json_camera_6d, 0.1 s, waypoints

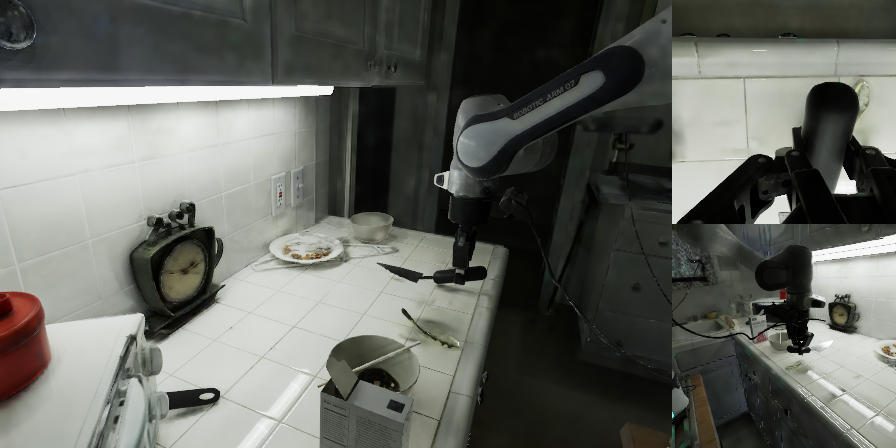R 253 104 829, -2 96 28, -42 24 -87, 29. Camera 492, 2 -94 -34
{"arm": {"position": [0.253, 0.104, 0.829], "rotation": [0.905, 0.140, -0.402, -0.425, 0.242, -0.872], "gripper": 0.029}}

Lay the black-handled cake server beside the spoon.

{"arm": {"position": [0.268, 0.138, 0.837], "rotation": [0.881, 0.179, -0.438, -0.470, 0.238, -0.850], "gripper": 0.000}}
